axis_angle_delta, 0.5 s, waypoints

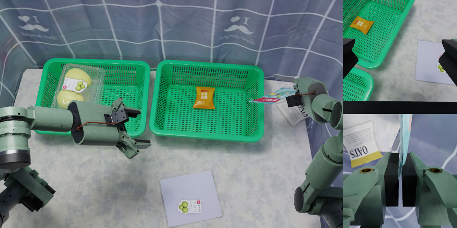R 551 -373 221, 61 -6 -79, 76 34 56, 3. L 395 42 284, 24 -67 -70, -94 -34 0, 74. Camera 17 -39 1180, 42 1 -91, 3 -100 0

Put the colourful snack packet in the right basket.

right position: 6.0 13.3 -7.8; rotation: -0.13 -0.25 0.96 21.1; gripper: 0.0
left position: 0.0 -0.2 -0.1; rotation: -0.90 0.18 0.39 0.1; gripper: 7.5
